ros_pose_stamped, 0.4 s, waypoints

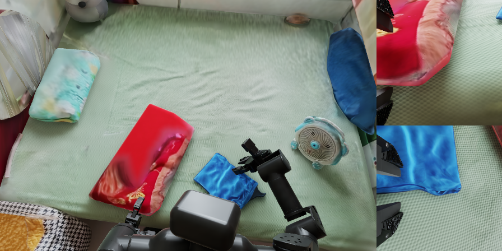R 445 -198 43, 11 45 -89, 79 -59 -20, 43. L 206 274 22, 72 -13 -68, -67 12 -73, 82. Camera 27 52 1344, 44 2 -90, 9 -100 2
right_pose: {position: {x: 0.4449, y: -0.1982, z: 0.0432}, orientation: {x: -0.877, y: -0.416, z: -0.151, w: 0.184}}
right_gripper: {position: 0.0425}
left_pose: {position: {x: 0.2055, y: 0.2736, z: 0.0219}, orientation: {x: -0.587, y: 0.705, z: -0.305, w: 0.256}}
left_gripper: {position: 0.0824}

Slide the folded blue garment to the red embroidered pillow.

right_pose: {position: {x: 0.4437, y: -0.1990, z: 0.0369}, orientation: {x: -0.880, y: -0.410, z: -0.148, w: 0.189}}
right_gripper: {position: 0.0423}
left_pose: {position: {x: 0.2138, y: 0.2723, z: 0.0216}, orientation: {x: -0.586, y: 0.706, z: -0.305, w: 0.256}}
